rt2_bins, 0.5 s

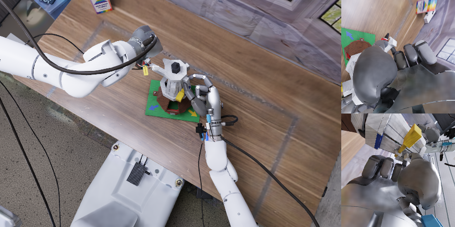R 576 -54 286, 6 99 15, -100 6 1, 11, tips -32 -156 233, -32 -175 235, -13 -152 139, 9 -147 136, 26 -157 126. L 585 117 276, 3 42 -91, 100 -8 0, 11, tips -32 149 233, -32 168 234, -12 143 142, 9 141 144, 23 151 131. Camera 318 -134 956, 20 11 -97, 48 -88 0

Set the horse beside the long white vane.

0 128 128 128 128 128 128 255 128 128 128 128 128 128 128 128 128 128 128 128 128 128 128 128 123 128 127 127 127 255 128 128 128 128 128 128 128 128 128 128 128 128 128 128 128
